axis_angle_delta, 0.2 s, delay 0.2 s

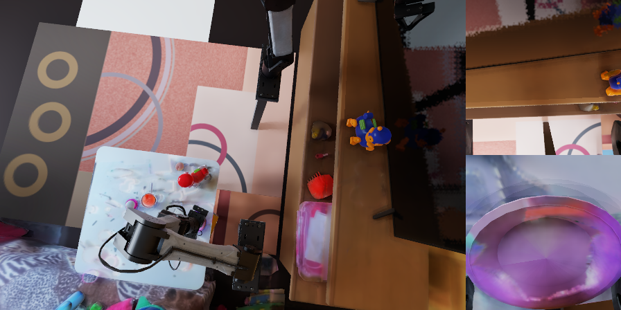R -204 -272 19, 16 -5 -99, 27 96 0, 98. L 274 347 592, 46 -3 -89, -1 -100 3, 98. Camera -74 -136 1091, -2 16 -99, 99 13 0

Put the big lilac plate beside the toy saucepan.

right position: -1.4 0.6 0.1; rotation: 0.48 0.88 -0.01 0.3; gripper: 9.8
left position: 0.0 0.0 0.0; rotation: 0.24 -0.97 -0.11 0.1
